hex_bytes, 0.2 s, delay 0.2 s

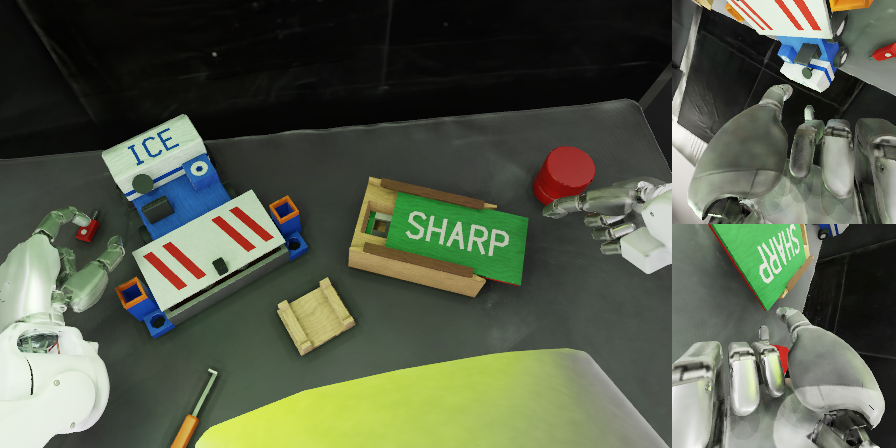R 318 689 357, -79 61 8, -60 -75 -25, 29, tips -47 -75 199, -45 -111 198, -25 -78 96, -5 -80 91, 14 -87 81. L -304 618 290, 27 62 73, -86 -19 48, 37, tips -49 72 197, -47 117 197, -26 76 99, -5 79 94, 13 84 83. Camera 784, 0 90 44, 100 0 0

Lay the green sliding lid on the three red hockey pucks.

9318078F057F76B974AD6800800800800800800800800800800800800800800800800800800800800800958800800800800800800800800800800800800800800800
